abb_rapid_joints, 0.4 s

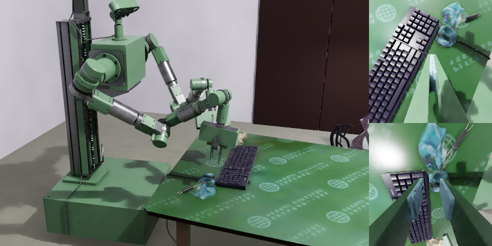R joints 144 -113 -64 -81 -44 128 71, 573 -259 121, -12 1 -99, -99 10 12, 25. L joints -121 -107 146 -93 -20 92 1, 548 -95 119, 18 -47 -87, -93 -37 0, 0. Torso joints 369. Base. Head -25 50. Camera 799 -1896 884, -20 92 -34, 98 21 0
T_ROB_R: MoveAbsJ [143.6,-113.0,-63.8,-80.7,-44.2,128.3,71.1], vmax, fine, tool0;
T_ROB_R: g_MoveTo 24.9;
T_ROB_L: MoveAbsJ [-121.0,-107.4,145.9,-92.6,-20.3,92.5,1.3], vmax, fine, tool0;
T_ROB_L: g_MoveTo 0.0;
Set_torso [369.4];
Set_base [0.0,0.0,0.0];
Set_head [-25.0,50.0];

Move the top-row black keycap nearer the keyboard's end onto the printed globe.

T_ROB_R: g_MoveTo 24.5;
Set_base [18.4,3.9,0.4];
Set_head [-24.9,50.0];
